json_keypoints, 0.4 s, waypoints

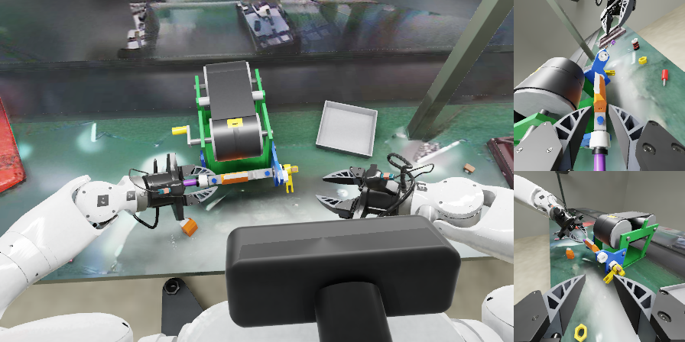R 360 -127 170, 42 81 -41, 89 -46 0, 46. L 418 133 130, 35 -83 -42, -84 -9 -53, 37. Camera 11 48 872, 50 -3 -87, -5 -100 0
{"right": {"points": [309.1, -224.4, 219.3, 330.3, -111.9, 170.5, 388.7, -142.3, 170.2]}, "left": {"points": [375.9, 233.2, 180.6, 394.3, 130.7, 114.5, 442.5, 135.7, 144.8]}}

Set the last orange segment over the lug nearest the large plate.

{"right": {"points": [309.0, -224.2, 219.4, 329.8, -111.5, 170.7, 388.9, -142.2, 170.3]}, "left": {"points": [428.2, 340.2, 264.2, 431.6, 248.6, 181.4, 474.5, 235.2, 218.7]}}
